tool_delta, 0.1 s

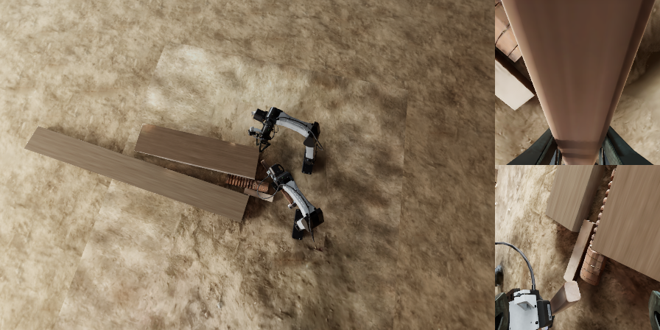R 72 1071 340, -37 57 -74, -14 75 65, 98. L 209 1192 119, 8 100 -2, 80 -6 59, 29. Camera 1339, 0 98 21, 100 0 0

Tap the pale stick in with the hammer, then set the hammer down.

R500500500500500500501 L515531482501504526472
